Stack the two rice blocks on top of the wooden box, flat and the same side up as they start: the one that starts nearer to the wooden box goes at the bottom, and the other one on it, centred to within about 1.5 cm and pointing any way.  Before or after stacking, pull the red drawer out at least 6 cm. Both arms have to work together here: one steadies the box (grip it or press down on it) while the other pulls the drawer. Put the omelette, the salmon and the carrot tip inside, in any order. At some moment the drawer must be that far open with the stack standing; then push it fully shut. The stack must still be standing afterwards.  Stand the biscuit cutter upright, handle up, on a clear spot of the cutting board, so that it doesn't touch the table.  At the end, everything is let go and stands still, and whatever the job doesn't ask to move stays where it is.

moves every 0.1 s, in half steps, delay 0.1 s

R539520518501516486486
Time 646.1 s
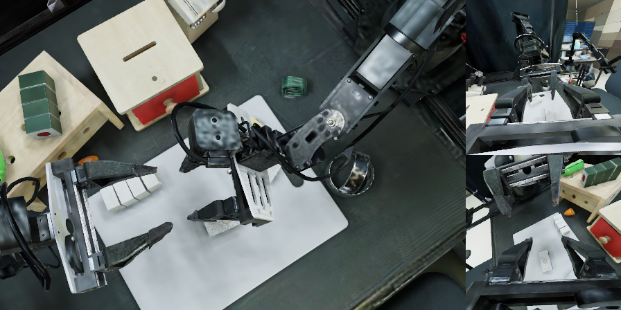C577 R480640266421554472481522596061 L478620264595496530529494405062

R578540537504532470486
R609548547507544454491
R621548549505548444500
R613552551506550436500
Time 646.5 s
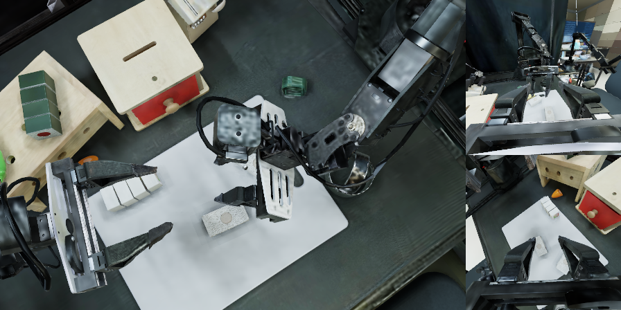C577 R493648273429570489505520598048 L478620264595496530529494405062

R601554546506548434500
R560556530505542442500
R527568522509538448500
R503546512506524468500
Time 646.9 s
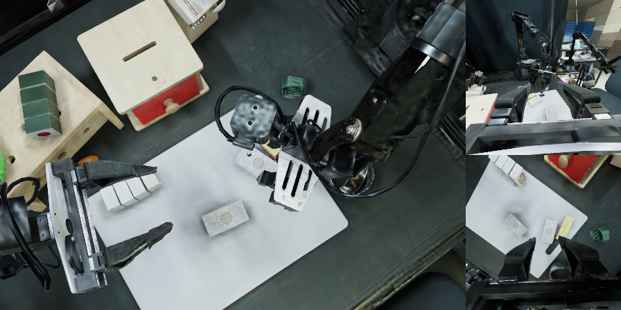C577 R509659281460591510536505593047 L478620264595496530529494405062

R496518504503512486500
R494498494
R494494492
R494494492
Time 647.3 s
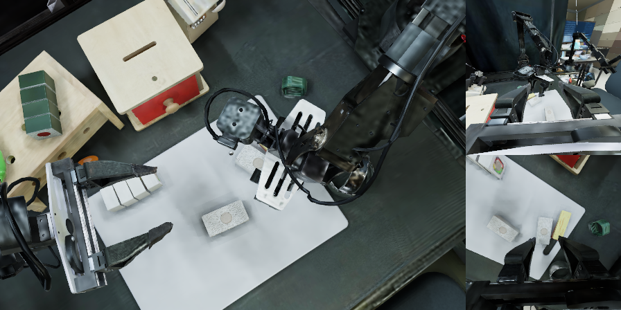C577 R510664283471594516544499590047 L478620264595496530529494405062

R492494492
R494496494
R496496496
hold
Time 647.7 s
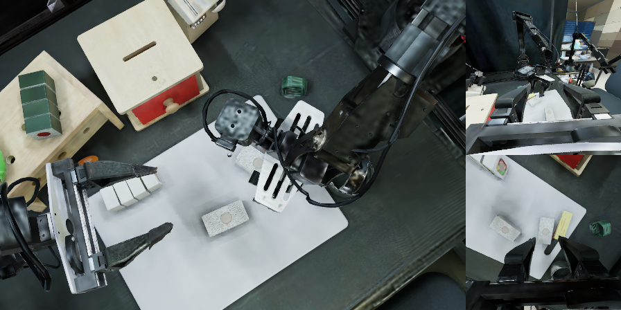C577 R509663282470594515544499590047 L478620264595497529529494405062

hold
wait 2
R479502513496510496500
R456504525494520492500
R440510538493528490500
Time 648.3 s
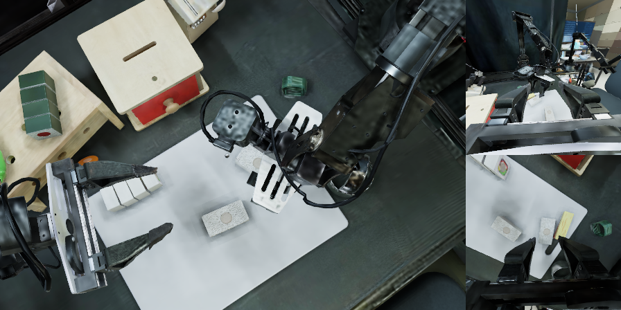C577 R507663283472595515546500589047 L478620264596497529529494405062

R433516544493530490500
R448526535494520494500
R458532528496510496500
R477538515
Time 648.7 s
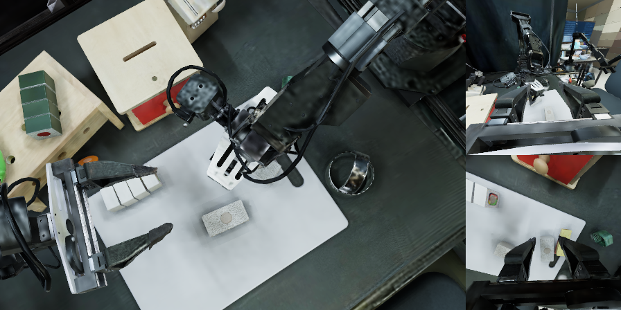C577 R497667290479597516558499581047 L478620264596497529529494405062

R490540505
R502532498
R512526501
R524518497
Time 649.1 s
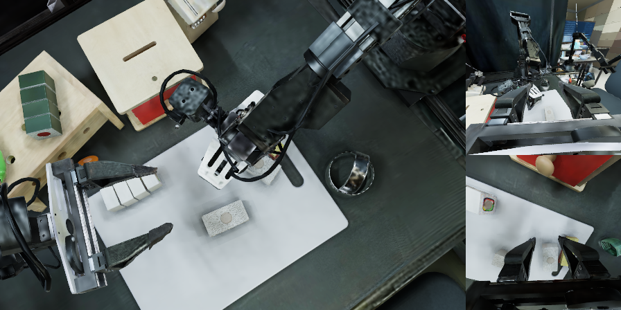C577 R495672290479597514558500581047 L478620264596497529529494405062

R535512490
R535508480
R535506478
R536504476
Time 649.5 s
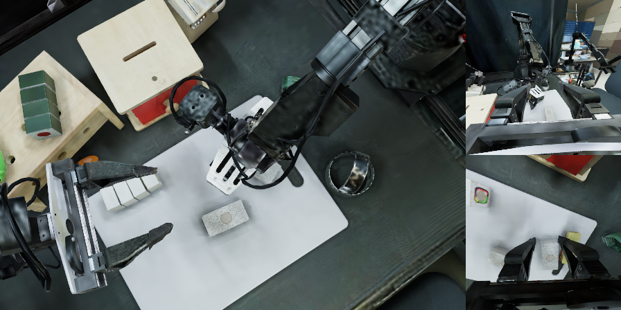C577 R498674287480597514559500581047 L478620264596497529529494405062

R536502476
R527504486
R518504495
R512502503502500500476
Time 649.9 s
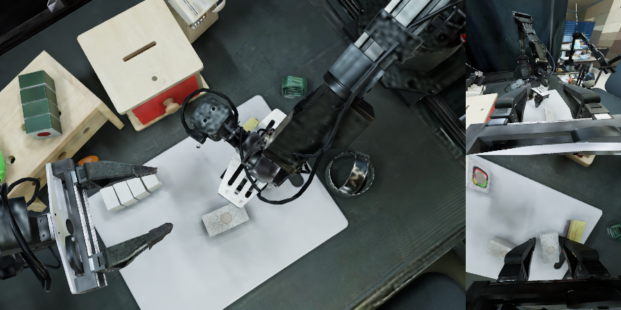C577 R502674283479597514558501581047 L478620264596497529529494405062

R510502505502500500476
R510502505502500500486
R510504507502500498487
R510502503500500498487
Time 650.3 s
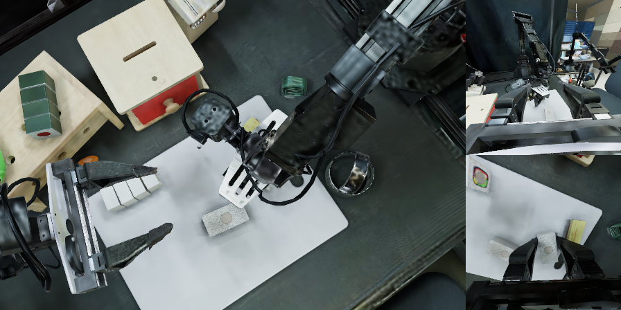C577 R502674283479597515559501581037 L478620264596497529529494405062

R508476504
R506452504500504498490
R481412523500510502490
R458378536498514504490
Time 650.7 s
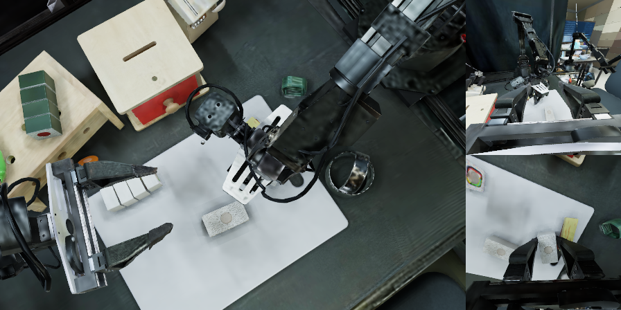C577 R504671285482597517560497580037 L478620264596497529529494405062

R435362554496518506490 L510536495496492528500
R426360568496520506490 L521574487495482556500
R417374581496520504490 L529596480490482574500
R410384589496520506490 L533596478483486577500
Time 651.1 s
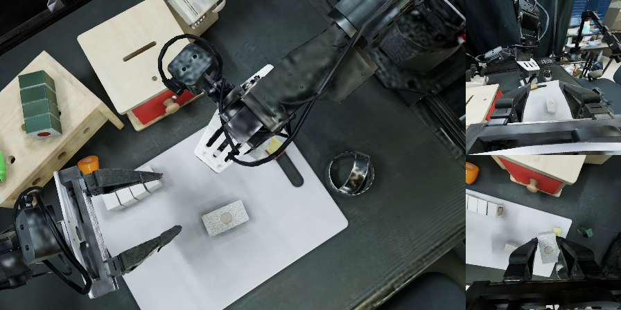C577 R496651294483597519566497575037 L479630263592518535536500407062

R400412602496520506490 L529592484477488577500
R393434610496520506490 L527592486473490577500
R389464618498520506490 L527590490467494574500
R388486621500520504490 L529588490461496574500
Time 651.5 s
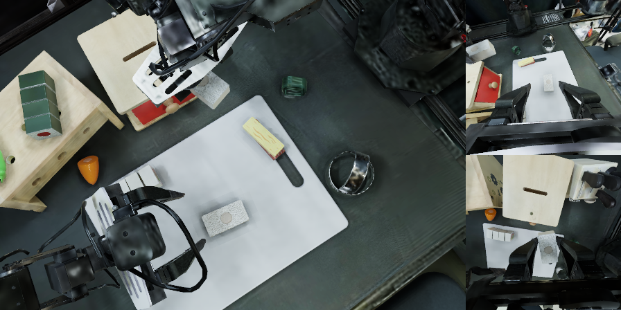C577 R480638312485597519573498568037 L484647259570562535540507409062

R393502618500520504490 L535586492458496562500
R395512614500518504490 L536584500463496552500
R423528582498516504490 L528550502476498529500
R449538549498512506490 L516516505489500511500
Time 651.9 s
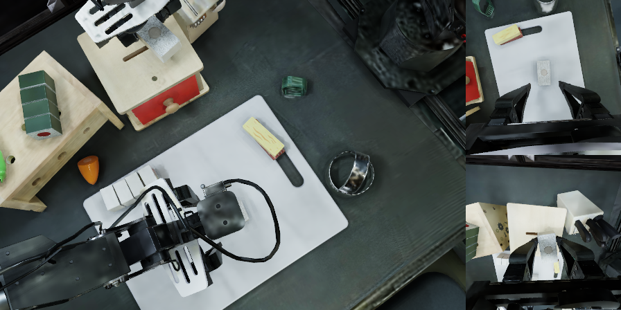C577 R464641331488597521580497559037 L488663258540590519540502408062

R471532520500506506490 L512496507
R482526507500502506490 L508492506
R490514507 L508492508
R492504508 L506490508
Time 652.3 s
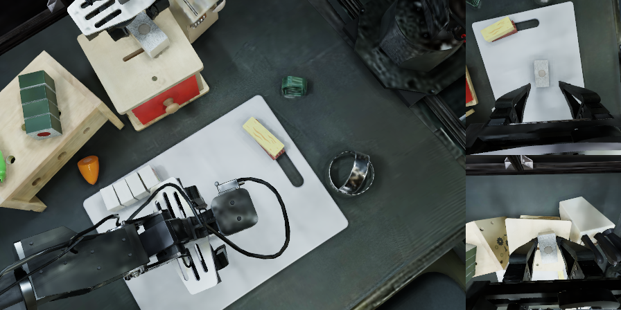C577 R460647334487597521582499557037 L489665257537592516539500408062

R493498510 L506490508
R492496508 L502496504
R493496510 L502498504
R492496508
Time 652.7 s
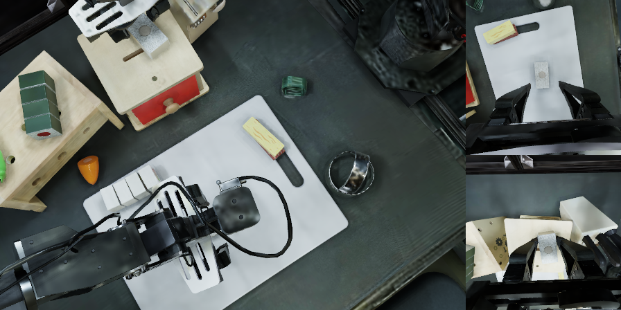C577 R460648334487597521582499557037 L490664258538591516539500408062

R494496508
R494496506
R496496506
R496496504
R496494502
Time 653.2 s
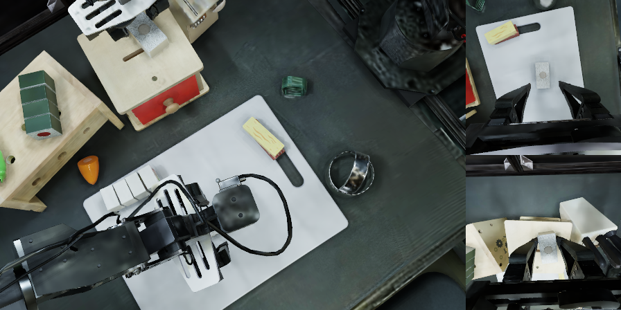C577 R460648335487597521582499557037 L490664258538591516539500408062

R496496498
R498496498
R500500500
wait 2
L510526507
L521556515
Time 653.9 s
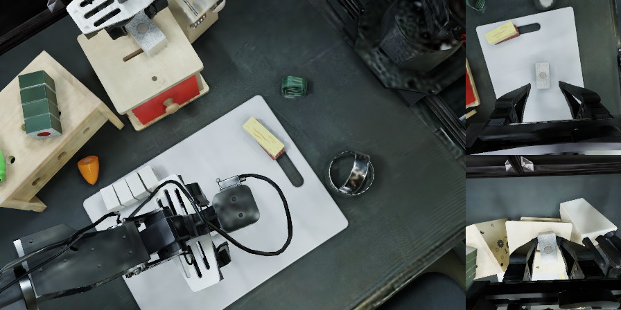C577 R459648335486597521583500556037 L490664258538591516539500408062

L523562519
L521554517
L511530511
L504510504
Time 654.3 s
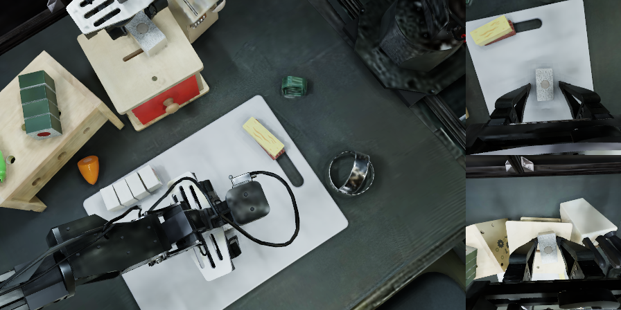C577 R459648335486597521583500556037 L493674261538591516540500408062

L500500504502500500462
L500500502502500500462
L500500500500500500475
L500500498500500500489
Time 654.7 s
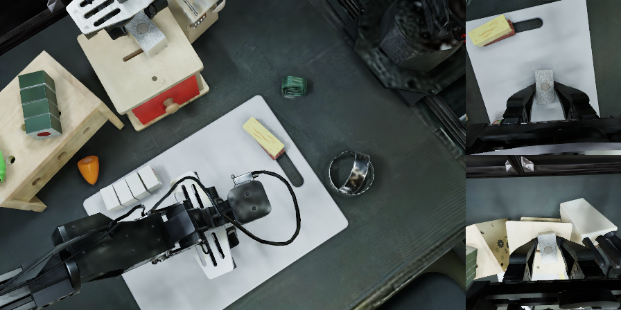C577 R459648335486597521583500556037 L494675261538591517539501408036

L500498500500500500489
L500498500500500500489
R500502500
R500506500
R500506500500500500518
R500506500500500498518
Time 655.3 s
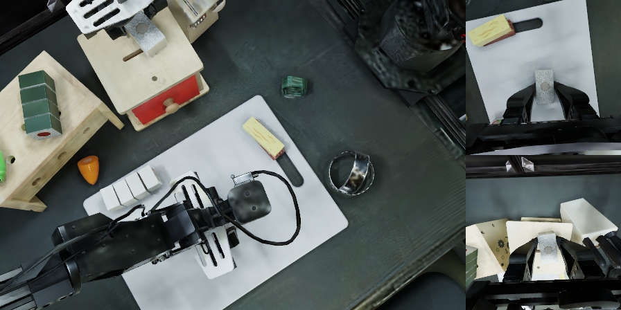C577 R459648335485597521583500556039 L494675261538591517539501408036

R502506500500500498513
R504506500
R502506500
R502506502
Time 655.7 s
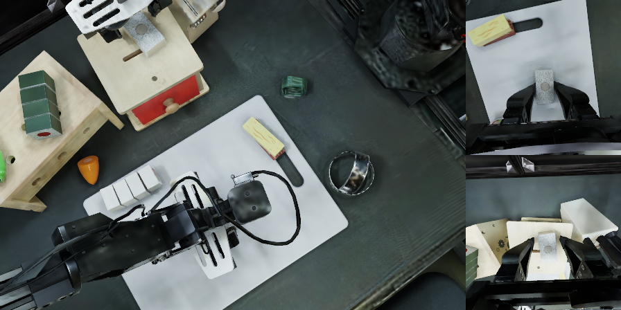C577 R459648335485597521583500556053 L494675261538591517539501408036

R502506502
R502506498 L498478500
R502504502 L496456500
R502504498 L468424500500494498490
R502504500 L440404502502490496490
R502478498 L404404502500488498490
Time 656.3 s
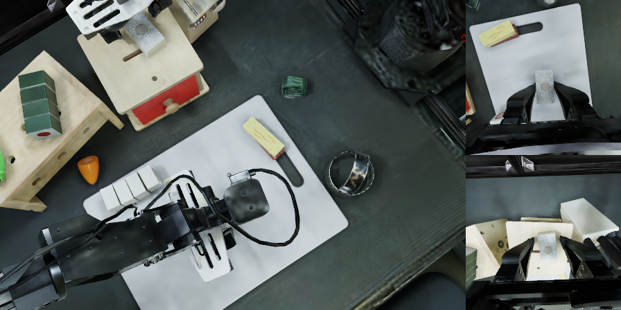C577 R459648335486597521583500556053 L491667261537591517540500408036

R502454500 L384418501500488500490
R514434467511502509500 L374424500500486502490
R522418433523502521500 L372430496500488502490
R541436386532498528500 L374430494498490502490
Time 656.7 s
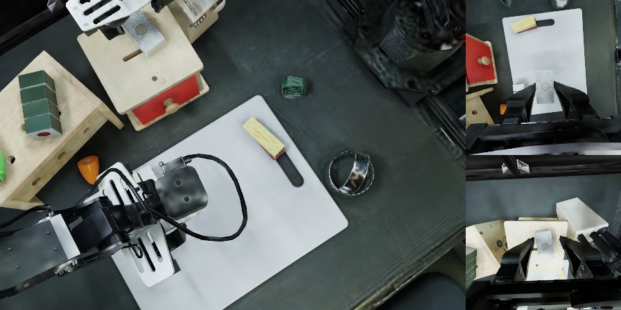C577 R461644334487596525585497553053 L473651261537590520547500412036

R554464365536496528500 L372434494498490504490
R560502365538498526500 L386444493498488504490
R560520375540500526500 L400456492498488504490
R553552393542500527500 L438482492496494504490
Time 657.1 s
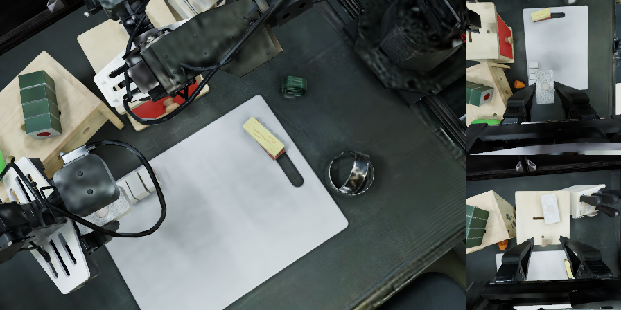C577 R470641311473585545586500552053 L453637261536590524553501415036

R544582404543500525500 L470500496
R521590455535498518500 L490514495
R498584502529498514500 L494516496
R487550523518500507500 L494516496
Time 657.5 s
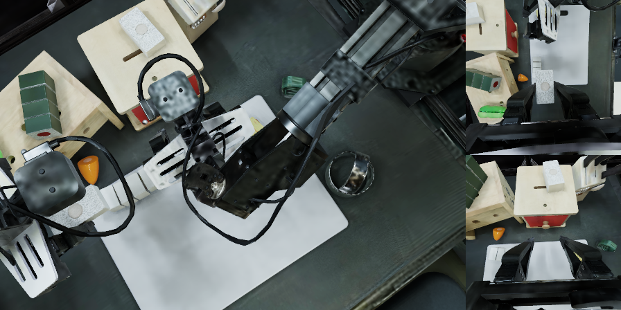C577 R476654297462569562586501551053 L448634261536590524555501416036

R491522517508500502500 L494516498
R495502510 L494514498
R500500506 L498508500
R500498506 L498506500
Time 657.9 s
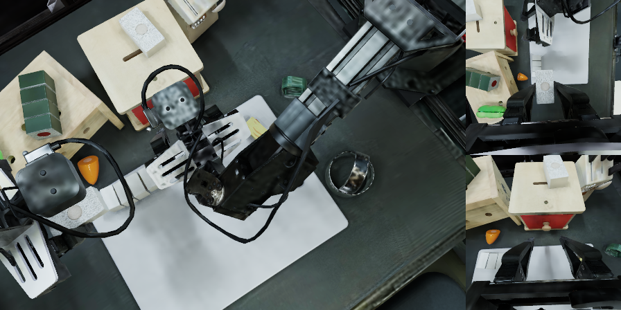C577 R475659299461566565586500552053 L448635260535591523555500416036

R500498506 L500504500
R500498504
R500498504
hold
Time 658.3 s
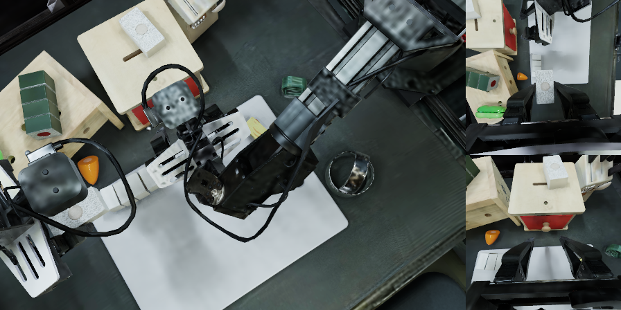C577 R475659300461565565586500551053 L448636260534591523555500416036

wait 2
L494484538
L487468577
L485448619
L490440640502496496490
R498496498 L503450644
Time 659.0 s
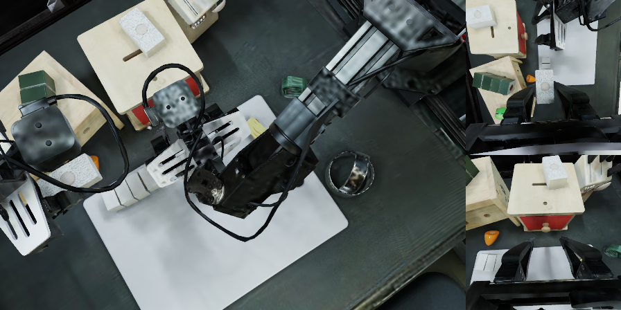C577 R475659300461565565586500551053 L445632274533592521554500416036

L519460647
L537478647
L551490643
R498496498 L560496642
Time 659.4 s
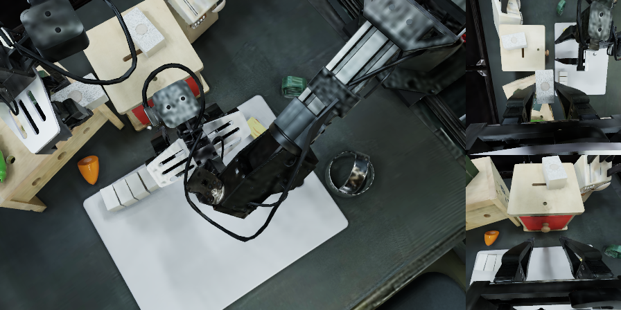C577 R475659300461565566586499551053 L449629299533592521555499416036

L562502638
L558508632
L555516626
L537524584
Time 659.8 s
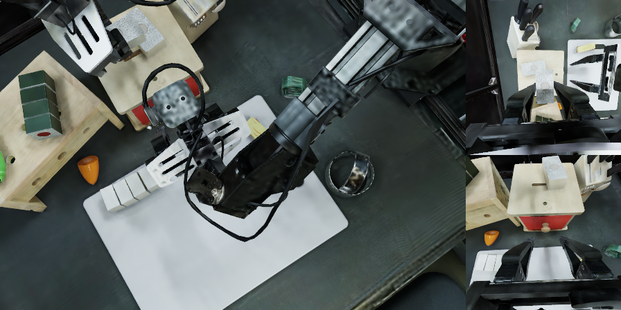C577 R475659300461565566586499551053 L459634323533592520555499416036

L521524547506498496490
L509510523506498496490
L507504512506500496490
L502490508506500496490
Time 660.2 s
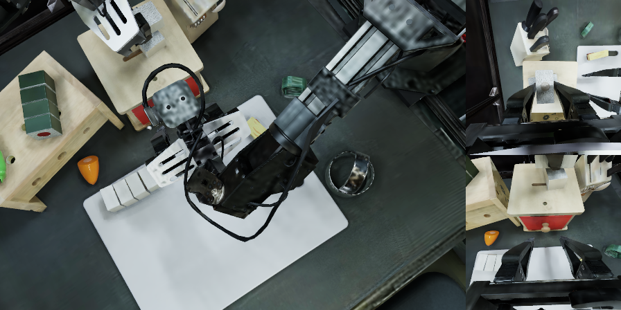C577 R475659300461565566586499551053 L463643331533592521555499417036

L500484504504500496490
L500480502
L502478500
L500478502
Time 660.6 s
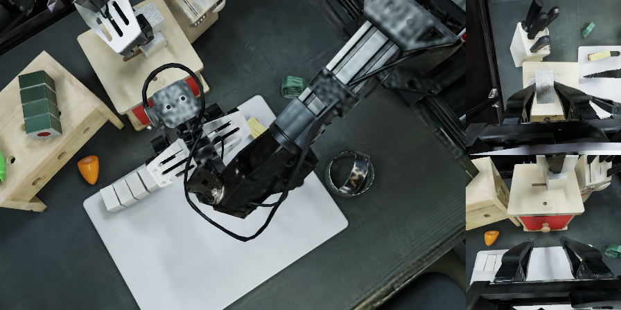C577 R475659300461565566586500551053 L463644331533592521555499416036

L500478502
L500478502
L500478500
L500480502
L500482500
L500490500
L500492500
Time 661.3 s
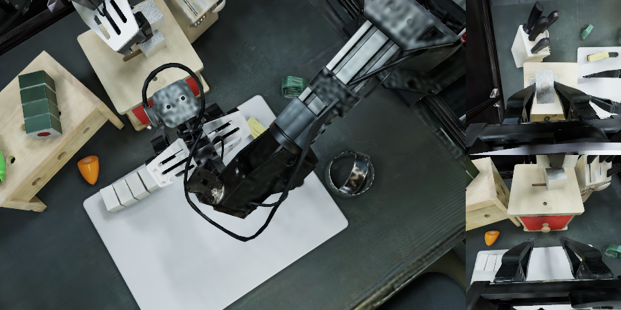C577 R475659300461565566586500551053 L463642331534591522555499416036

hold
hold
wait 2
L500508500
L500514500
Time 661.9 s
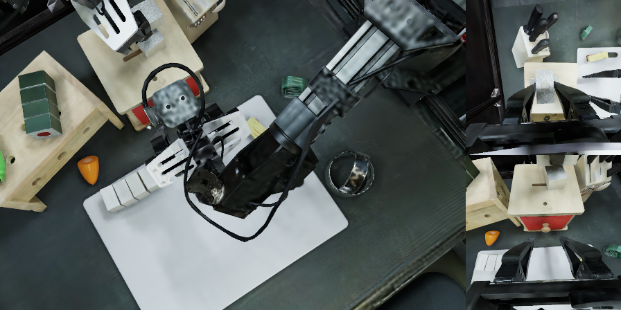C577 R475659300461565565586500551053 L463641331534591522555500416036

L500514500500500500520
L500508498500500500520
L500504500500500500514
hold
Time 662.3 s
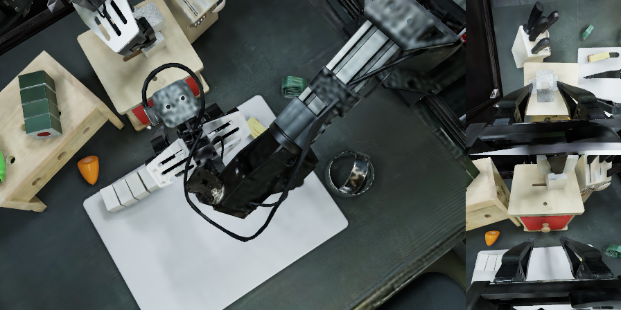C577 R475659300461565565586500551053 L463642331535591523555500417054

hold
L498506498
L498504498
R491518517 L500476500
R480534531 L502448500
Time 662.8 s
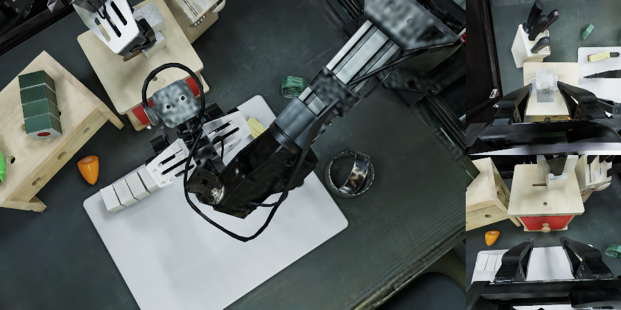C577 R475659300461565565586500551053 L463643331534591522555500416054

R481542541 L461438490500486500500
R485548541 L419444477502470500500
R498542528504502496500 L401504474502460500494
R505532514504502494500 L405566476500456500494
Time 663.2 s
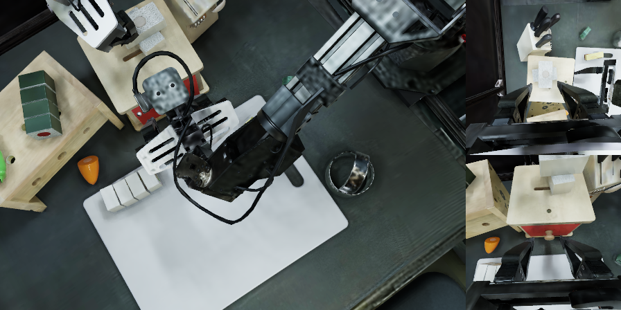C577 R470662305460565564586503551053 L455634328532591526563500422053

R509524509506500494460 L443596485498468502500
R510522507504500494460 L475594490498478502500
R510522505504500496471 L494568496500490500500
R510522507504500496489 L500552498
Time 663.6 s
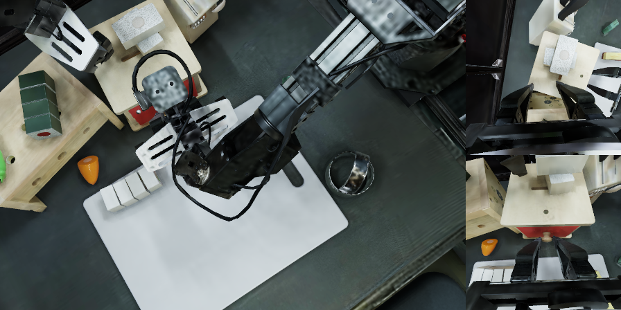C577 R470663306460565565586502551023 L445646326527591532576500435049

R510520507504500494489 L502536496
R510518503502500494489 L504526494
R510518503 L504522494
R510518501 L504520496
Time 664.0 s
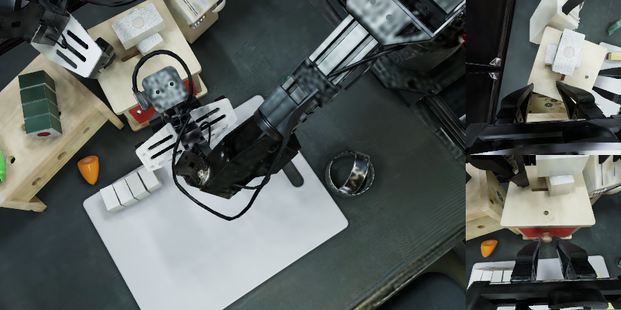C577 R470663306459564566586502551023 L445649326527590534577501436049

R510518503 L504518496
R510518501 L504518496
R510518503 L502516498
R510518501 L502518496
R510518501 L502516498
R510518501 L502516496
R510518501 L502516496
R510518501 L502516496
R510518501 L502516496
R510518501 L504514498
R510518501 L502514498
R510518501 L502514498
R512518503 L502514498
R510518501 L502516498
R517514483 L502516496
R524508463 L504516496
R538508438 L502514498
R547508423 L502516496
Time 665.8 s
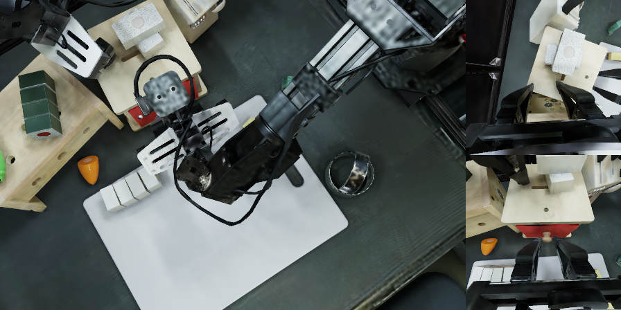C577 R471663304460563566586501551023 L445649326527590534577501436049

R551510417 L502514498
R551508417 L502516496
R547508425 L502516496
R542508432 L502516496
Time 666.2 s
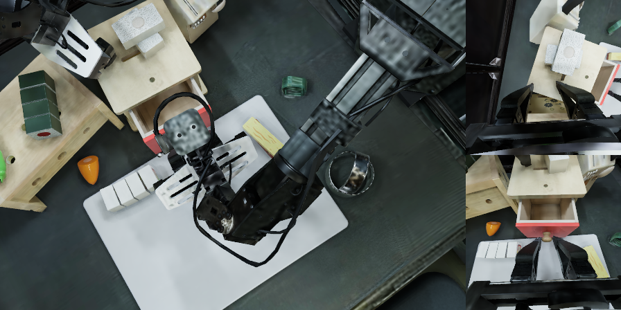C577 R478663291460564566586501551023 L445649326527590534577501436049

R531508458 L502516496
R518508475 L502516496
R511508489 L502516496
R511508491 L502516498
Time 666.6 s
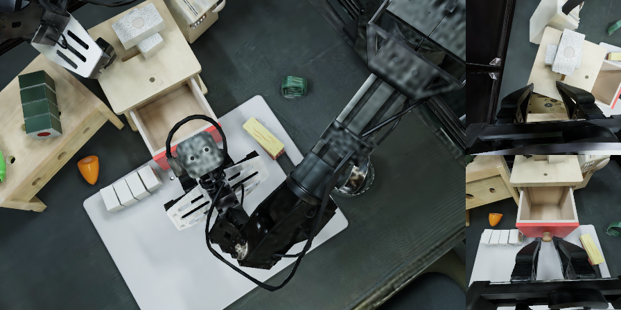C577 R481663285460564566586501551023 L445649326527590534577501436049

R509508491498500498522 L502516496
R511508491498500498522 L502516496
R506504492498500498515 L502516496
R498494496 L502516498
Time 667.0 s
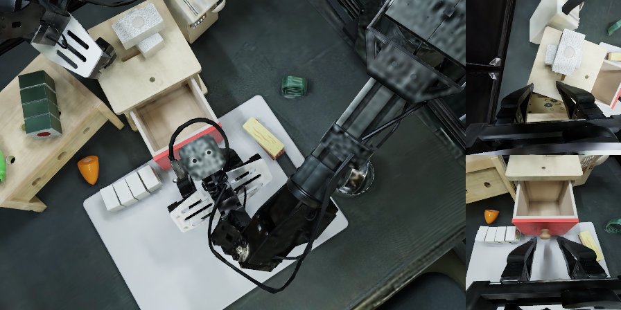C577 R483665285462565566586499550042 L445649326527590534577501436049

R496494500 L502516496
R496494500 L502516498
R494492500 L502516496
R505480486 L502490496494502504500
R514468473 L502464496494506504500
R552464467498490500500 L513444477485530513500
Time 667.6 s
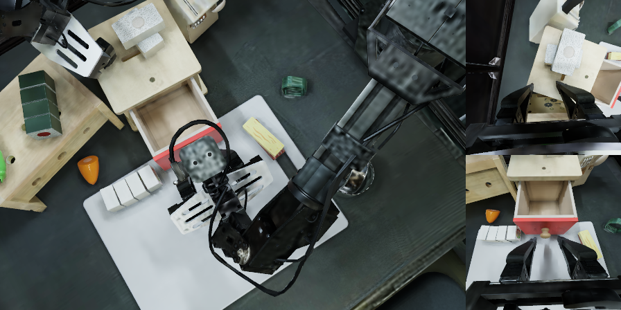C577 R483663283462565566587499550043 L445649326526591531577500436049

R584462471494482498500 L524430461481552521500
R615472489492476498509 L536440440478566529500
R628486508490474497509 L543450426480570531500
R633502526492474496505 L539468418484572533500
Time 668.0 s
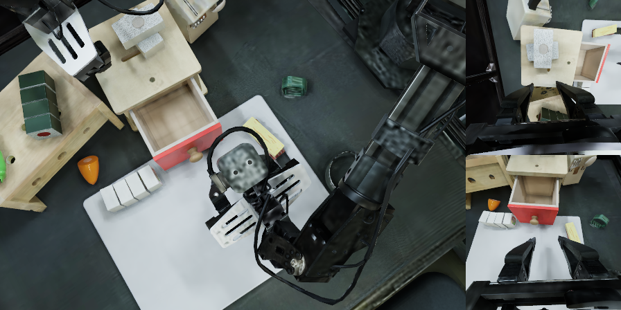C577 R498659279456566561581499559049 L448640318520597513554500416049

R632512536492474494500 L527478413486570535500
R585532545494480494500 L513494413492570538500
R537548552496486496500 L501504412496570538500
R507538543498494498500 L489510413502568538500
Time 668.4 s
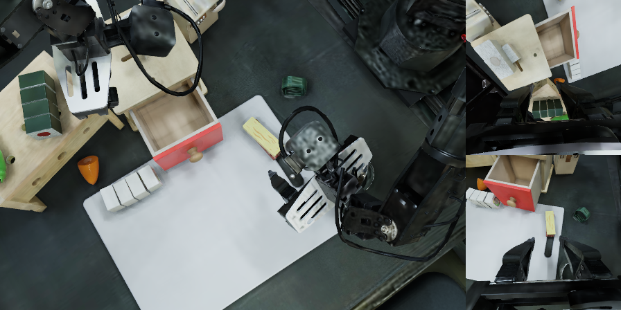C577 R516662284450570550570500571051 L452639303500600499512499401049

R500518528 L479510413504568538500
R501506514 L477514416510570537500
R501502512 L471520420514570537500
R501504512 L473526422518570535500
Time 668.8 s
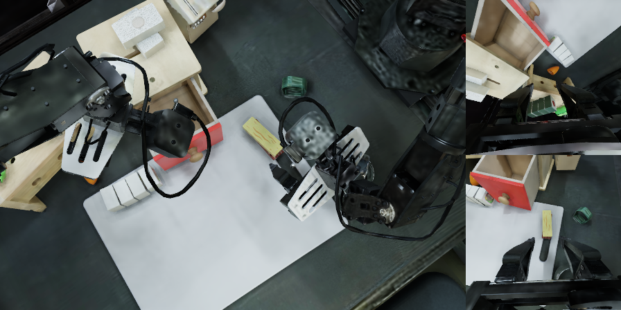C577 R517665287449571548569500573051 L449644288478597506470498405049

R501502512 L470530426520570535500
R499502510 L467542446524568532500
R500500506 L464554462526568528500
L460570500517544517500
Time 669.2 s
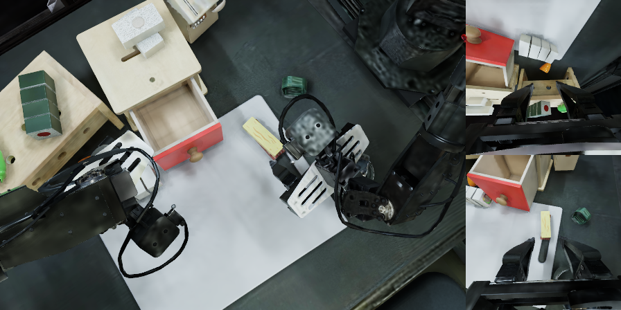C577 R517665288449571549569500572051 L445651276466589529433499425049

L458582528509520509500
L466556530504504504500
L475528519
L488510505
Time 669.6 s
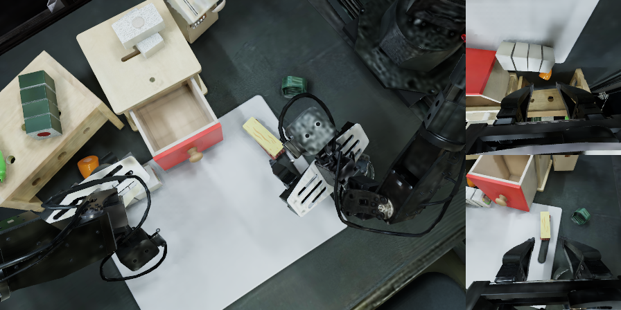C577 R517665288449571549569500572051 L440662278468586539423500436049

L492506502
L490506501
L490504501
L492502502
